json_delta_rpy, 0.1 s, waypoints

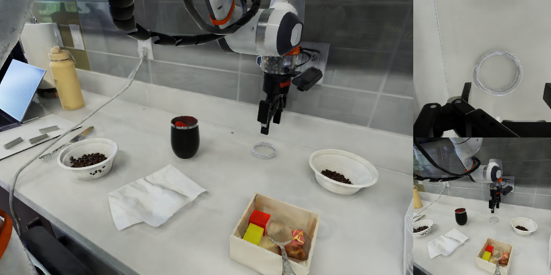R 677 -37 89, 0 0 -100, -100 -1 0, 85. Camera 21 -275 427, 71 51 -48, 58 -81 0

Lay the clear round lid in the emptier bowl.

{"arm": {"position": {"x": -0.4, "y": 0.1, "z": -0.1}, "rotation": {"roll": 0.1, "pitch": -0.1, "yaw": 0.0}}}
